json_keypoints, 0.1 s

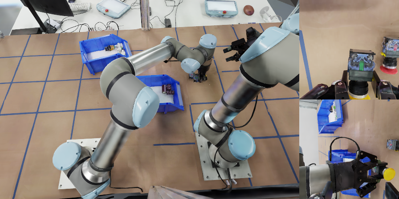R 471 -418 257, 0 87 -50, 0 -50 -87, 80. L 441 -319 95, 0 -14 -99, 100 0 0, 37. Camera -127 18 952, 46 -1 -89, -6 -100 -2
{"right": {"points": [470.5, -521.5, 317.0, 470.8, -392.6, 300.2, 470.7, -442.6, 213.7]}, "left": {"points": [441.0, -302.8, 214.3, 469.9, -319.0, 95.4, 412.4, -319.2, 95.4]}}

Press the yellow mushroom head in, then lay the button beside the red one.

{"right": {"points": [470.7, -523.0, 317.2, 470.9, -392.1, 304.0, 470.6, -445.8, 210.7]}, "left": {"points": [429.6, -318.4, 146.1, 439.7, -317.7, 26.1, 419.7, -317.7, 26.1]}}
